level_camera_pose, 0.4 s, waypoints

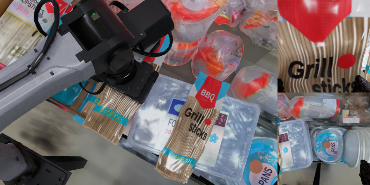R 299 476 -24, 22 88 42, 87 2 -50, 94. L -19 600 147, 12 99 -6, 87 -13 -48, 71. Camera 899, 0 98 21, 100 0 0
R575619244522588542587502450094 L495650287512599494587487452071

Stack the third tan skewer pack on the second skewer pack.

L525657270508600495589491456064
